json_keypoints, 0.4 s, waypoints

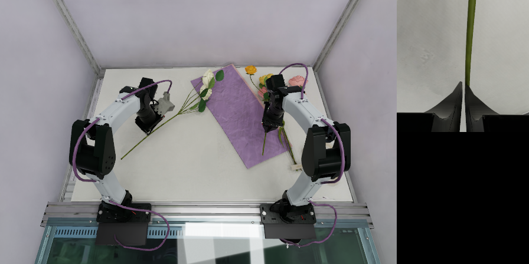R 325 -256 94, 22 -3 -97, 26 97 2, 4. L 309 234 93, 11 -9 -99, -71 -71 -2, 4. Camera -172 7 950, 49 2 -87, 1 -100 -2
{"right": {"points": [297.9, -251.8, 210.5, 321.7, -267.5, 93.3, 327.8, -244.3, 93.9]}, "left": {"points": [294.9, 245.1, 212.0, 300.1, 225.5, 93.2, 317.0, 242.5, 93.5]}}

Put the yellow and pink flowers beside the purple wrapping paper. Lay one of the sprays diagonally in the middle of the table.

{"right": {"points": [279.9, -198.3, 221.3, 301.9, -217.7, 104.5, 309.5, -199.2, 104.5]}, "left": {"points": [318.5, 291.9, 210.2, 325.4, 270.6, 91.9, 339.7, 284.6, 91.9]}}
